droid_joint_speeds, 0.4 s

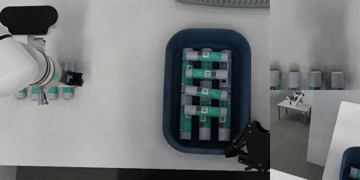R joints 9 98 -115 -68 -81 -74 59, 175 -82 64, -15 81 -57, 95 28 14, 3. L joints -35 -87 134 83 125 70 -225, 313 243 24, 7 0 -100, -2 -100 0, 18. Camera 140 -2 903, 18 12 -98, 2 -99 -12

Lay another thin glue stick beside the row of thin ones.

[0.00, 0.00, 0.00, 0.00, 0.00, 0.00, 0.00, 1.00, 0.01, -0.03, 0.01, -0.05, 0.02, -0.03, 0.00, 0.51]
